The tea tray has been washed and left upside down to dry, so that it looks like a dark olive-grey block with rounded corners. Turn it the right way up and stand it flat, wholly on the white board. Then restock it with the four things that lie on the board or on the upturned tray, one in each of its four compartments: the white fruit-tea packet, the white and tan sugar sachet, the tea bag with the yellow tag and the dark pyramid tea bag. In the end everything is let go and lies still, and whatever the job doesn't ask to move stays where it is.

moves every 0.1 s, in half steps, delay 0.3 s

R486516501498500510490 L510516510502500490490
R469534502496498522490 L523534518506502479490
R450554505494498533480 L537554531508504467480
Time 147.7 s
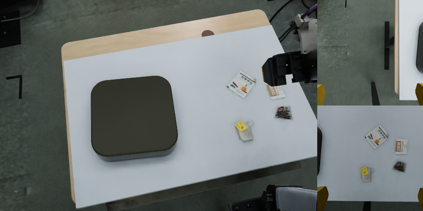C565 R574637339489589544598503519091 L399637301490588546597500523091

R434556504496498544485 L545558541514504458485
R442530506503498539492 L539534540516502466492
R436526507504496543485 L541530544519502463484
R429528509502496547485 L544532547519502461485
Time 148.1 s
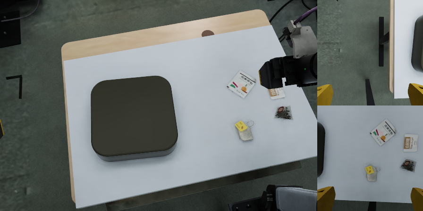C565 R570647339480591538597514518070 L403646303501590543597488522069

R438526505501496541491 L539530540517502464492
R434530506496496542484 L543534542513502462485
R427532509496496546484 L546538547514502458485
R436528505495496540491 L539536542511502461492
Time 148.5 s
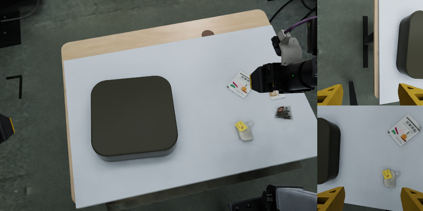C565 R562655340463586535593533517052 L409654308518586547593469520051

R434532506492494541485 L543544542508502459484
R429536509490494545485 L546542547508504455485
R438536507489494539492 L541534540507504461492
R434542506484494542484 L547540541506504458485
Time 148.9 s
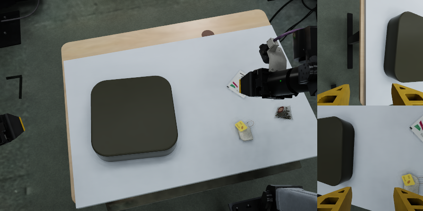C565 R554662341449580531586548516030 L414662313532581548586454520029

R431540508484494544485 L551540544506504454485
R440534505487494540491 L546532537505504460492
R436538503483492540489 L546540539504506458488
R432538504482492543489 L549540542504506454489
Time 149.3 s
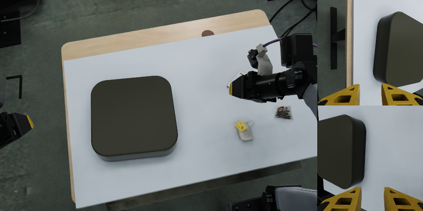C565 R547670341438574525578561513012 L418669317545575548578441520011

R438530503483492538500 L545532535503506460500
R437538499479490539500 L547538533500506457500
R433538502478490541500 L550536538500506455500
R441532499481492537500 L543530532501506460500
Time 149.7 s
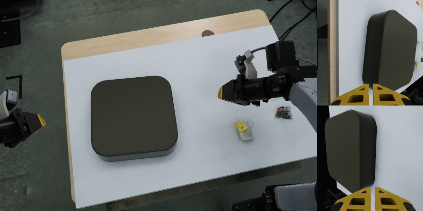C565 R539679342426565515567574507000 L424679323560566545565427520000

R438538495477490538500 L548540529496508457500
R437536499474490540500 L549540531496508453500
R443528498479490535500 L544530526497508459500
R445532492475488534500 L546532525495508458500
